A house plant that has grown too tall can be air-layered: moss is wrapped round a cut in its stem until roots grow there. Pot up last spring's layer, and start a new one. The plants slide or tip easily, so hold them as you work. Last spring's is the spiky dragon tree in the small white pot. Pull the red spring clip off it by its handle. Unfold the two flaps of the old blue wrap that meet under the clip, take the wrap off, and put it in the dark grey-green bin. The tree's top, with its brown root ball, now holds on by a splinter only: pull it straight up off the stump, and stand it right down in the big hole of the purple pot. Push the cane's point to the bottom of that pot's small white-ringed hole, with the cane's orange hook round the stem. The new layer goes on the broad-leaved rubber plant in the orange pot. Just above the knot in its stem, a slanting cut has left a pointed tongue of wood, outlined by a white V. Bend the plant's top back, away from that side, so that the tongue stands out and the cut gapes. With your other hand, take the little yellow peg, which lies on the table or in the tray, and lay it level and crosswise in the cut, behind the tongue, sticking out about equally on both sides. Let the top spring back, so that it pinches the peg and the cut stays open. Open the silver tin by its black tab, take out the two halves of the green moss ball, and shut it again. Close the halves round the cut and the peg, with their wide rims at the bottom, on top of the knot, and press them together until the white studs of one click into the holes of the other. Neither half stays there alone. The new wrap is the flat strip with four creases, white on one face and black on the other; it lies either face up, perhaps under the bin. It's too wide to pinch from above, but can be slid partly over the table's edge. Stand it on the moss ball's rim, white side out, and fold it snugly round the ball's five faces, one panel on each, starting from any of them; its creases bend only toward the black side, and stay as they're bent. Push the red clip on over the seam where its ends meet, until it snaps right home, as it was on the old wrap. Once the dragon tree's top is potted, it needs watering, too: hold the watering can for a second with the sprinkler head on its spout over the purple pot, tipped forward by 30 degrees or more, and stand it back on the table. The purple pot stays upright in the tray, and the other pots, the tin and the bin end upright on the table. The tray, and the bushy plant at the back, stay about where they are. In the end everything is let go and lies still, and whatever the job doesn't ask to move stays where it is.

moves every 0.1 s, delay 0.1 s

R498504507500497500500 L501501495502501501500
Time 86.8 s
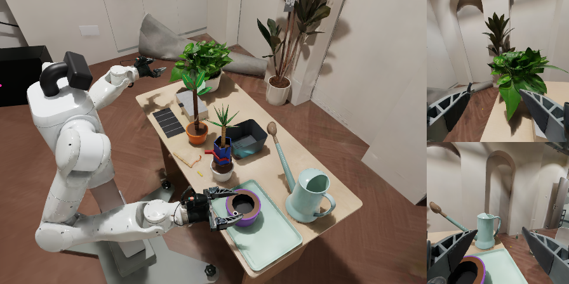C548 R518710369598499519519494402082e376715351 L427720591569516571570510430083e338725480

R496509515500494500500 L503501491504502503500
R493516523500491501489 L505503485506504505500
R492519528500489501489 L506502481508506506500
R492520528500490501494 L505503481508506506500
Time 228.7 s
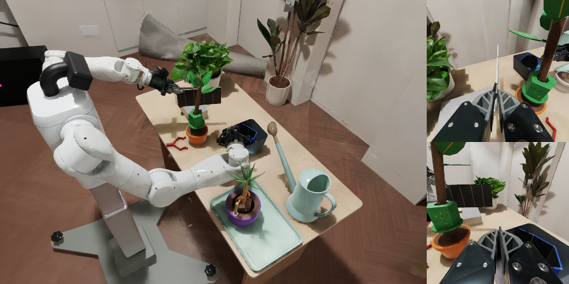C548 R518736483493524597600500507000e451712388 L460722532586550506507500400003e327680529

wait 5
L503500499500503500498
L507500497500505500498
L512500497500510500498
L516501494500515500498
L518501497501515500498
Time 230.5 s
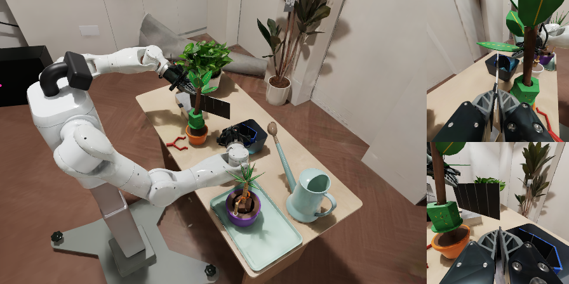C548 R518736483493524597600500507000e451712388 L476720524573552456448501415003e351688534

L510497499500510500498
L507500498500510501498
L507499496500513501498
L506499497500510501498
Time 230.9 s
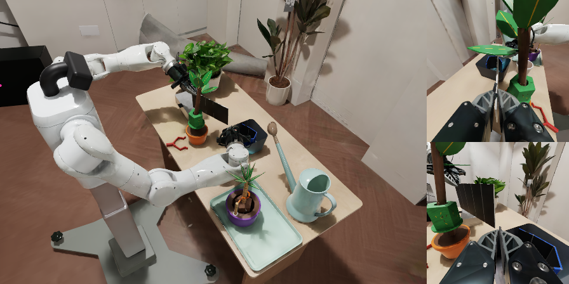C548 R518736483493524597600500507000e451712388 L479720523564552444433501426003e362688534

L505499497500511502498
L503500495500514503498
L505499497500510502498
L503501499500507501498
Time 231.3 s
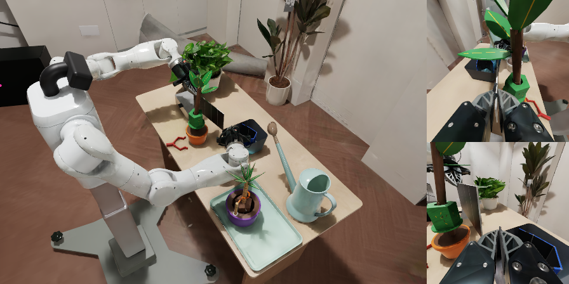C548 R518736483493524597600500507000e451712388 L480719522552554434422499438003e371687534

L501501499500504501498
hold
hold
hold
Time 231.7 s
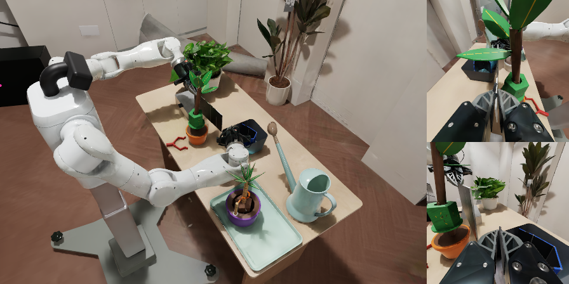C548 R518736483493524597600500507000e451712388 L480719521549555432420499440003e375686534

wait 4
R498500502 L499500499
R496500503
R491501505 L497501498500499499498
R488502507 L495501498
R486502508 L494501496e489495504
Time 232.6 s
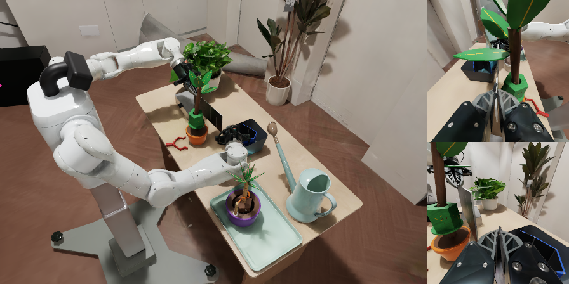C548 R517735485494524597600500506000e450713387 L479720521550554433420499440003e373686534

R486502508 L495500496e489494505
R487503507 L494503497501498499498
R487503507 L494502496501497499498
R485503502 L493501494500494500498
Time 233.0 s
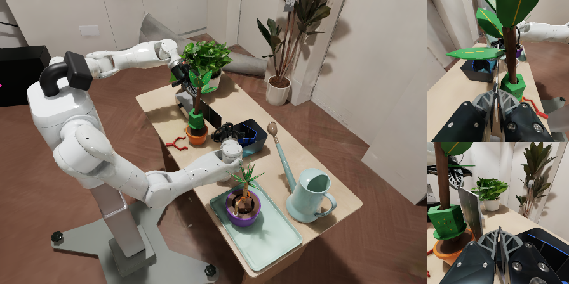C548 R512735488494524597600500506000e446716387 L477721519552554434422500438003e367685535

R483502497 L495498494500491499498
R482503490 L493500494500489500498
R482503485500499500500 L493499493500488500498
R481504485 L493499492500487500498
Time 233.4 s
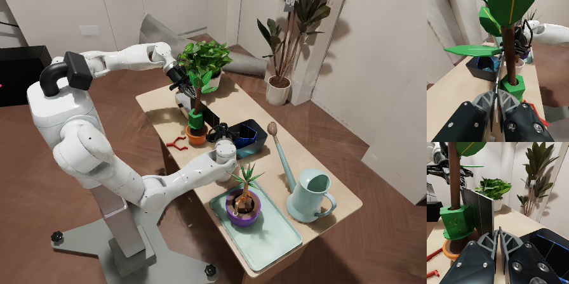C548 R505735486493524597600499507000e441719383 L475720518563554444434500425003e357685536

R481504487499498501500 L493499490500486500498
R480504488 L493499489500486500498
R481502489 L493499488500486500498
R480503491500499500500 L493499488500486500498
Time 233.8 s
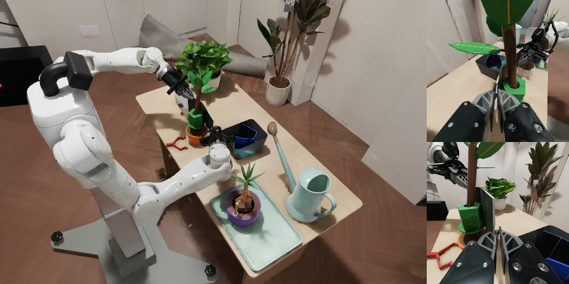C548 R498735481491525597600500509000e436722378 L474720516575554461454500411003e347684535

R481503492 L494499487500486500498
R481503493499498501500 L495499487500487500498
R480503494 L496499488500489500498
R479502496499497500500 L497499490500492500498
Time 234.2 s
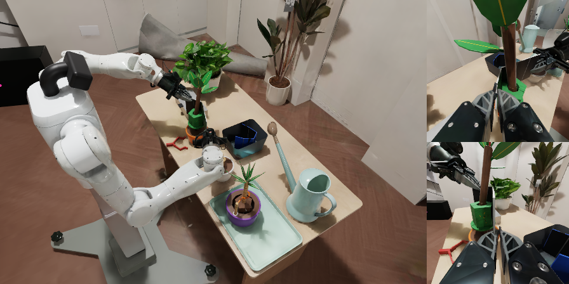C548 R490735479489525596599500511000e431724374 L472720513581554478473501404003e341684534

R479502498499497500500 L497500491500494500498
R480502500499497500500 L498500492499497500498
R480503502499496500500 L499500493
R481503504499496501500 L499500496499499500498
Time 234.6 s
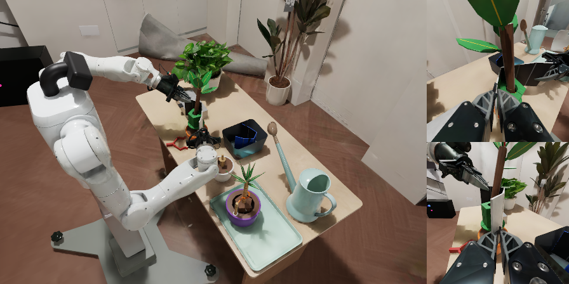C548 R483735479486526596599499515000e428725372 L471720511582554483479500402003e340685533

R481503505499496501500 L499500497
R482502507500496500500 L499500497
R483502509500497500500 L500500497
R484502510499497500500 L500500497
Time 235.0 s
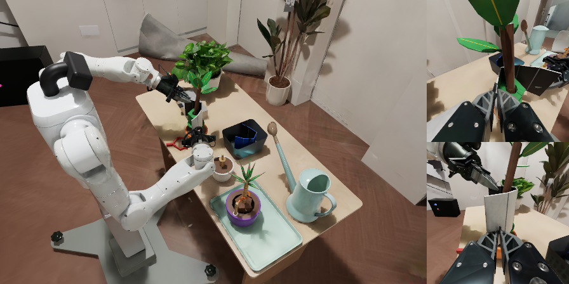C548 R477735482481526595598499520000e427725373 L471720511582554484480500402003e340685533

R484502511499496500500 L500499498
R487501513500497500500 L500499498500496500498
R489500513500497500500 L500500499500493500498
R493500508 L500500498500496499498
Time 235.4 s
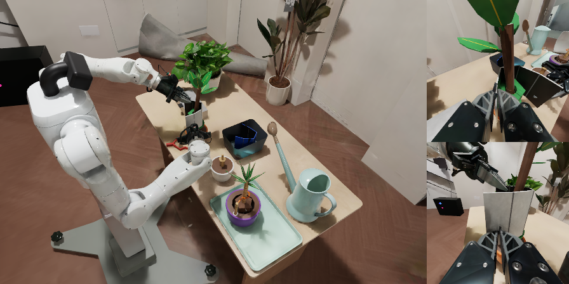C548 R471736486477527593597500524000e426726374 L471720511583554487485500401003e340687532

R495500506 L500500499500492500498
R495500507 L500500499500487500498
R496500506 L500498497500492499498
R498500504501501500500 L500499497500490500498e505520490
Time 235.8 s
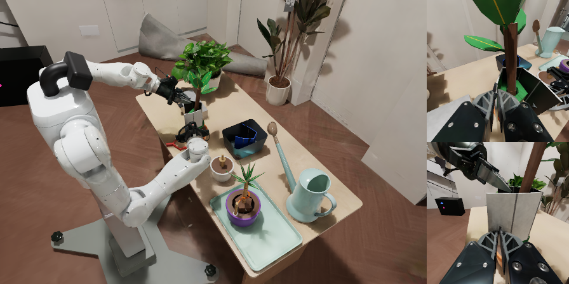C548 R470736488476527593597500525000e426726376 L471720510584554498497500400003e341693529

R499500504 L501499500500484500498e511529485
R497501503501502500500 L501499496500483499498
R498501503501503501500 L501500496500483500498
R497502503 L501500495499484500498
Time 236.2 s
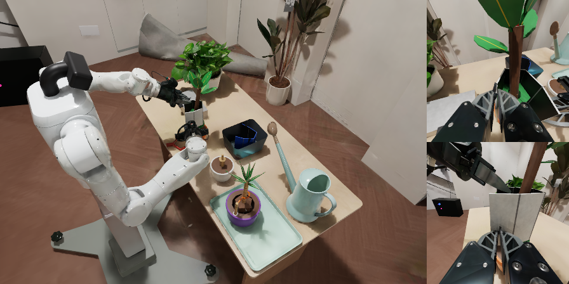C548 R469735490479526594598500522000e425726377 L471720510582554519523501403003e347703523

R498501503500502500500 L501499496499485500498
R499501503501503500500 L501500496500486500498e522518485
R498501503 L502500497500487499498e522514487
R498502503501502501500 L502500498500491500498
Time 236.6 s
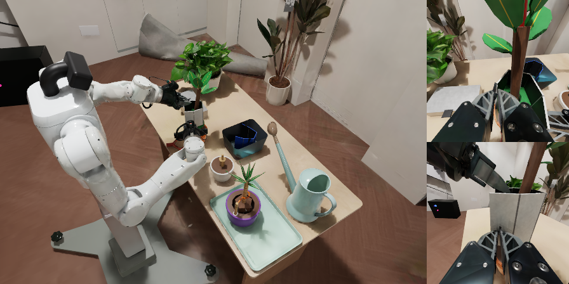C548 R469735491482525595598500519000e423727377 L471720509576554536543500410003e355713515

R499501503 L501501498500494500498
R498501502 L501500500500497500498
R499501502500501500500
hold
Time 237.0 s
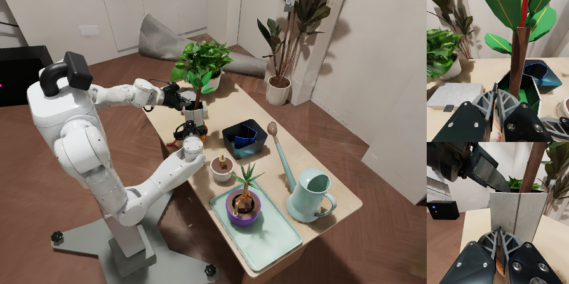C548 R469735492484524596599500517000e421727378 L472720509574554540547500412003e358715512

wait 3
L500501501
L500502501
L500503501
L499504501
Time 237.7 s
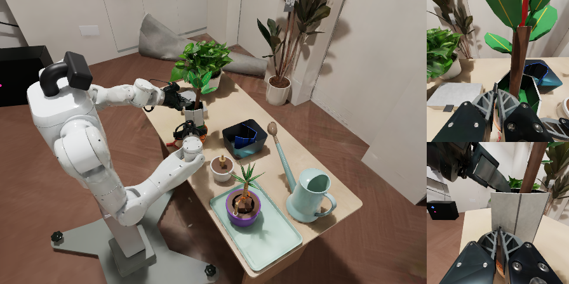C548 R469736492484524596599500516000e421727378 L472720509574554540548500412003e358715512

L499503500500500500518
L499502500500500500518
L500501501500500500513
hold
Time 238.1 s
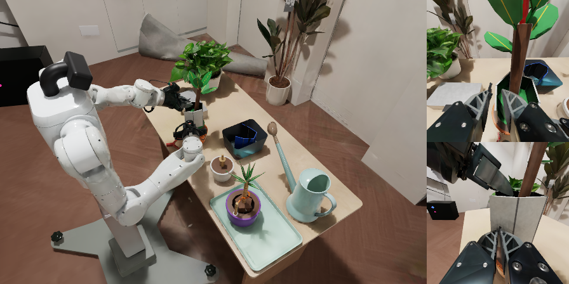C548 R469736492484524596599500516000e421727378 L472721509574554540547499412019e358715512

hold
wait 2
L499501499
L499500497
L499500493
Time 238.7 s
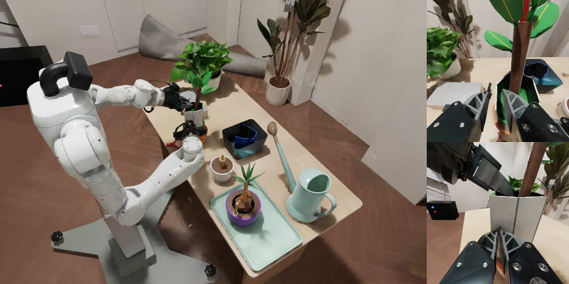C548 R469736492484524596599500516000e421727378 L472721509574554540547500412020e358715512

L499499489
L499499488
L499498488
L499494490
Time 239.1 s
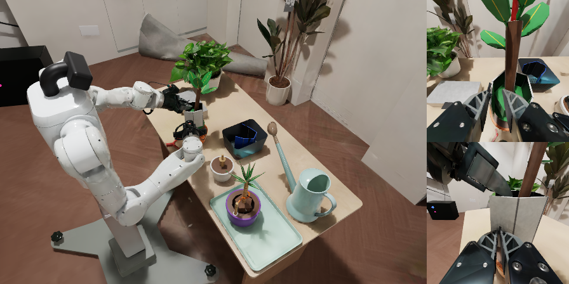C548 R469736492484524596599500516000e421727378 L471721505574554541548500412020e359716510

L499490492
L494486499499501500500
L489484506498501501500
L482498515498502503500
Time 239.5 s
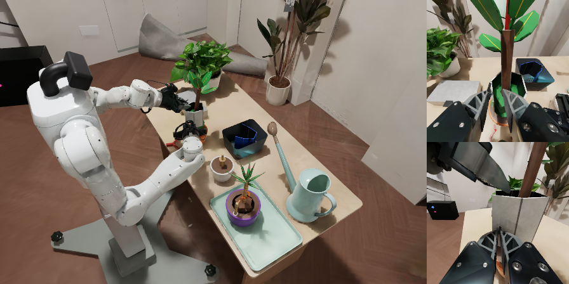C548 R469736492484524596599500516000e421727378 L468717504573556538547499412021e357716510

L478512519499503504500
L483512515500501503500
L491518509500502503505
L494529507500504504505e481482515
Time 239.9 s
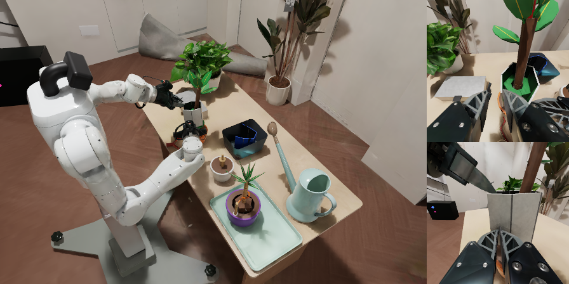C548 R469736492484524596599500516000e421727378 L462722509573560534543500409023e349712515

L492534510501504506500e482481516
L494535504500504507500
R501500501501501500500 L496536498499504507500
L497535496499504506500
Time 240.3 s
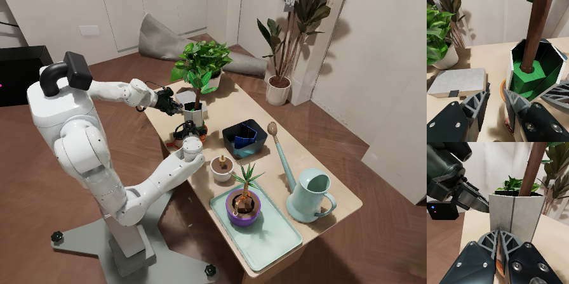C548 R469735493485524596599500516000e421727378 L460737511569566529537503407025e344707519

R500501502500502500500 L495533489498505507505
R501500504501503500500 L494531482497505508505
R501500504501503500500 L495528480496505507500
R501501504501503500500 L492524476496505506500
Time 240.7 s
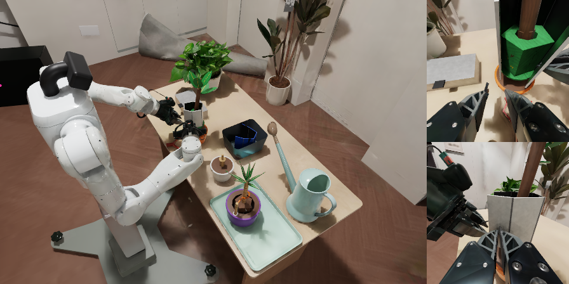C548 R469736494488523597599500513000e419728378 L458749505564574522530502405030e344708518

R502500504501503500500 L488521473497505506500
R501500504501503500500 L487519471497506506500e501499502
R502500504 L483518475497506504500e496493506
R502500504501502500500 L478517480499505503500
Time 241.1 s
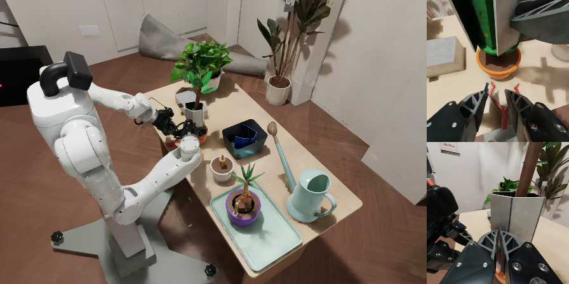C548 R470736495491522597600500509000e418728379 L453757495560579514522500403030e343708518

R502500504 L479515483499504503500
R502500503501502500500 L484510488499503502500
R502501502 L485508494
R501501498 L490505496
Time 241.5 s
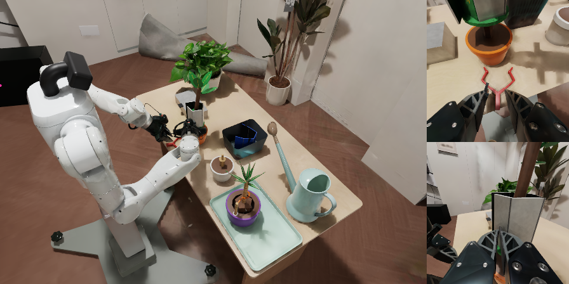C548 R470735496493521597600500508000e417728380 L445763490558581511519500402030e339706519

R501501493 L496502497
R502500485500499501500
R503500479501497501500
R511499477501492501515
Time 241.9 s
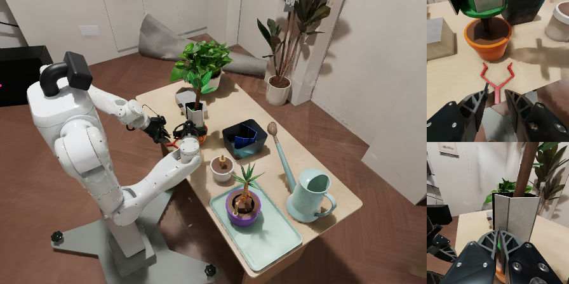C548 R471735491490520597600501510000e419727378 L444763489558581511518500402030e338705519

R516498477500488502515
R525494482500486501540
R525492487501485500533
R527489495503485499540
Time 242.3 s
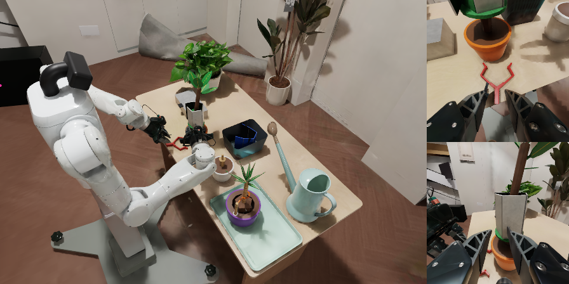C548 R476734483469518593595504531043e432723378 L444763489558581511518500402030e338705519

R526488502503484498539
R521487510503487498526e547471520
R515487515502492499509e536474515
R510493512500494499500
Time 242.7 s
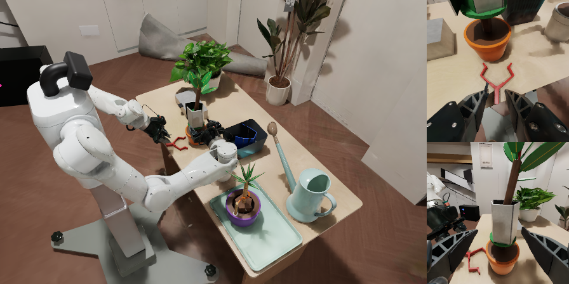C548 R483730486452515586587501549081e448715385 L444763489558581511518500402030e338705519

R507493510501495499500 Le501497504
R504494508501497499500 Le501497504
R502495507501498500500e512488502
R501496507e512488500
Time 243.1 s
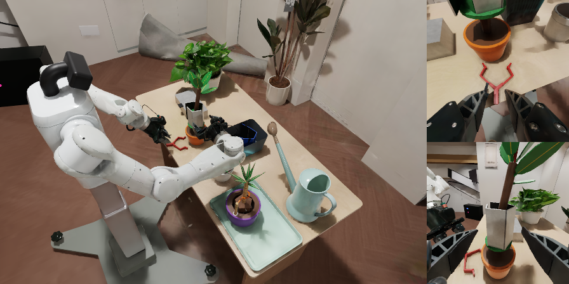C548 R484727489447513584585500553081e454709390 L444763489558581511518500402030e339704519

R503499505499498499500
R502496506
R500495507501498500500
R500497505
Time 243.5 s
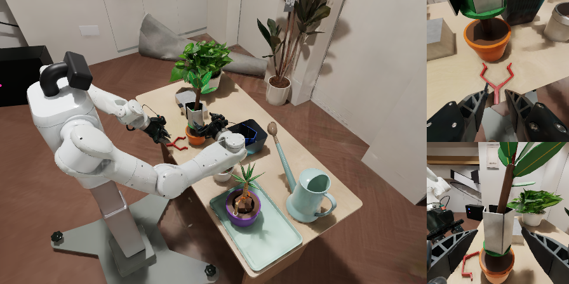C548 R485726491445514582583500556081e457706391 L444763489558581511518500402030e339704519

R501499502e505495498
R500499501e504497495
R502502499
hold
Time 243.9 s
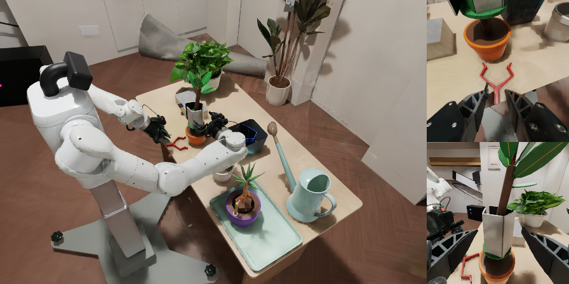C548 R485726492444513582583500556081e458705391 L444763489558581511518500402030e339704519

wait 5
R498500502500501500500 L501507501500500500495
R496501504 L502514501500500500495
R492504507500501500500 L501517500
R490505511499502500500 L501515499
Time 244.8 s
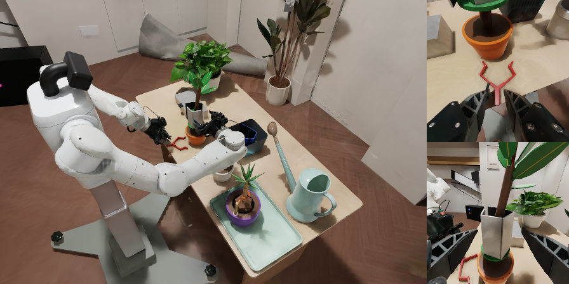C548 R485726493446513583584499555081e458705391 L445766490558581511518500402026e339705519

R487505513e499502496 L500514499
R487504512e501499498 L500513499
R490505511 L500508499499500500475
R491502512 L500503499499500500475
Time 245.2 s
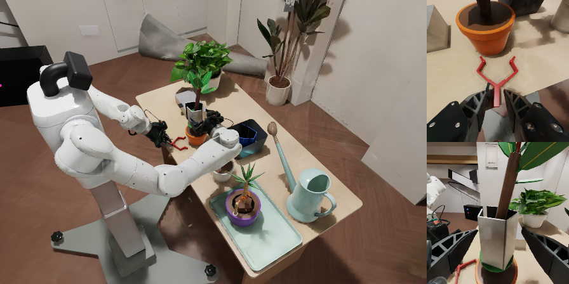C548 R480728499447514584585500553081e457706391 L445772490558581511518500402012e339706518

R490502513 L500501499500500500489
R491502512 L500501499500500500492
R493502509 L499497499500500500492
R495502506 L498494499500500500492
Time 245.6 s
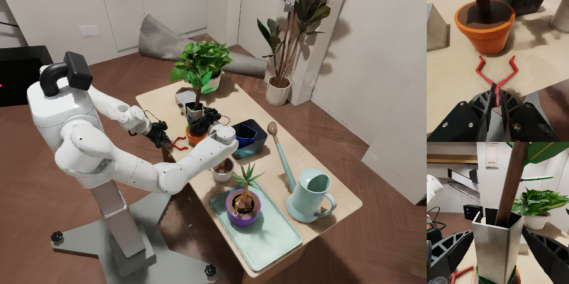C548 R477728503447514584584500554081e457706393 L445772489558581511518500402010e339705519

R498501503500500500477 L496486500499501500492
R499501501500500500477e504497497 L494480502
R500501500500500500487e504496496 L491475508496502500492
R500502499499500499488 L488474512493504501492
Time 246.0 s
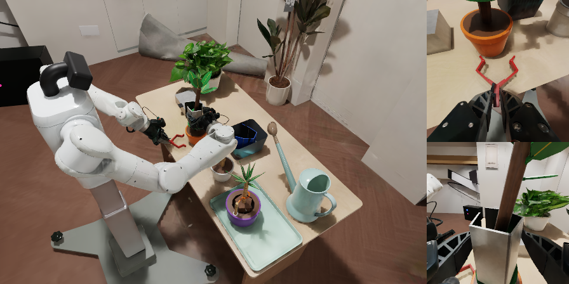C548 R476728504447513584584500554071e457706393 L442765489557582506516495401010e337699522

R500502499499500500488 L490471521494506502492
R500501499500500500488 L493470523495507502492
L497475521497505501492e492466513
L503474518501505499492e496476508
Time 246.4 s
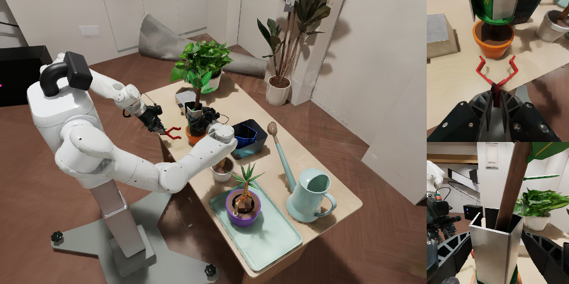C548 R476728504447514584584499554071e457705393 L438754497555584494508487401010e333684530

L507472515502506498492
L508473514503506498492
L508477510504505497492
L508480505504504496492
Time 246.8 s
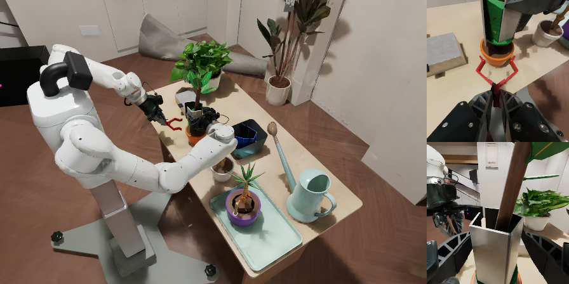C548 R476728504447514584584500554071e458705393 L441744502556582492500490400010e332676533

Re504496497 L506483502504503496492
Re505496497 L505486501504502497492
L505488501503502498492
L504491501502502498492
